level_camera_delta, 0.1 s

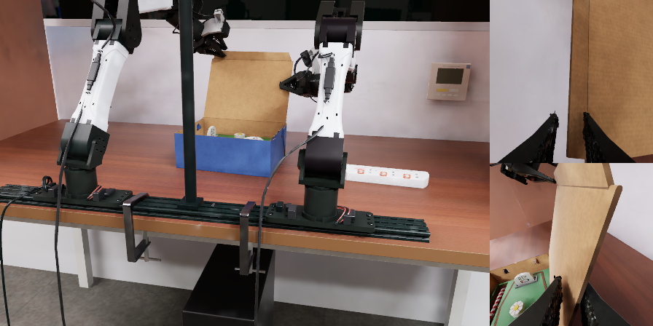R 118 165 1252, -89 11 45, 46 24 85, 13. L -68 72 1336, 71 56 42, -19 73 -66, 21. Camera 367, 0 31 95, 100 -1 0

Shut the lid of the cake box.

R500500500499501500498 L500500501500500500479
